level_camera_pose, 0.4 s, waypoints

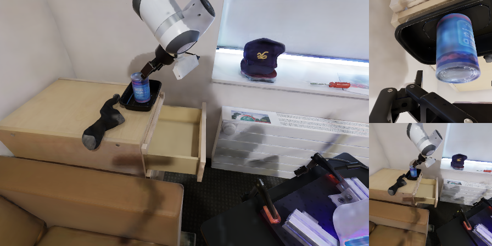R -126 340 681, -55 76 35, -51 3 -86, 90. Camera 480, 3 66 75, 100 -5 0
R469585420445576535449503414090

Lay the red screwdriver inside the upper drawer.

R515575418453584527457505410089
